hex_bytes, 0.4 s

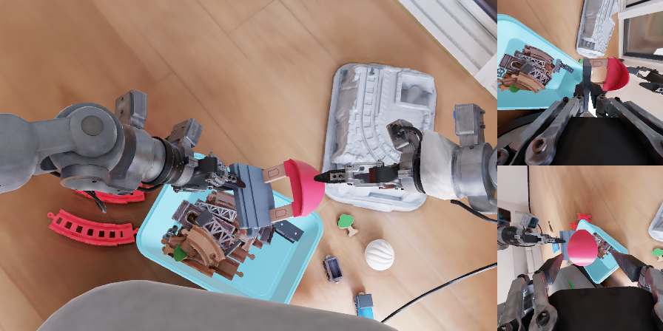R 133 889 208, -78 62 8, 62 77 14, 91. L -17 911 202, 64 77 -2, 77 -63 11, 11. Camera 1203, 0 97 25, 100 0 0

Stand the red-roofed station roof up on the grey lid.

7FC7FF8958008098041908347A78637B98047A6FFF
